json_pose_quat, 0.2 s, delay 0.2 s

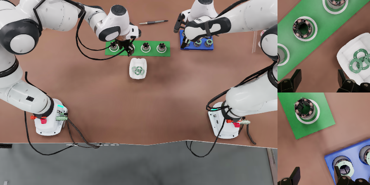R 437 -289 102, -1 6 -100, 94 -34 -3, 64. L 363 87 107, -1 -3 -100, -67 -74 3, 65. Camera -238 3 1142, 31 -1 -95, 2 -100 1
{"right": {"position": [0.437, -0.289, 0.102], "rotation": [0.028, -0.819, -0.573, -0.016], "gripper": 0.064}, "left": {"position": [0.363, 0.087, 0.107], "rotation": [0.016, 0.934, -0.358, 0.000], "gripper": 0.065}}

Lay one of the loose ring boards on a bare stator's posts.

{"right": {"position": [0.394, -0.291, 0.110], "rotation": [0.000, -0.855, -0.519, 0.001]}, "left": {"position": [0.308, 0.039, 0.104], "rotation": [0.001, 0.801, -0.599, -0.003], "gripper": 0.064}}
